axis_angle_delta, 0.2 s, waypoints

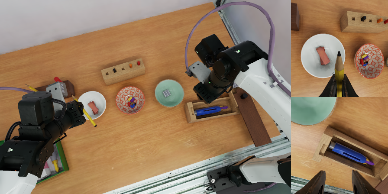R 286 -256 154, -1 0 -100, 35 -94 0, 34. L 362 152 186, 54 -33 -77, -5 -93 36, 7. Camera 153 -3 759, 29 -9 -95, -29 -96 0

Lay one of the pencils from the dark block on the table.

right position: 0.0 0.0 0.0; gripper: 3.4
left position: -7.9 -3.7 -5.1; rotation: 0.07 0.99 0.15 25.3; gripper: 0.1
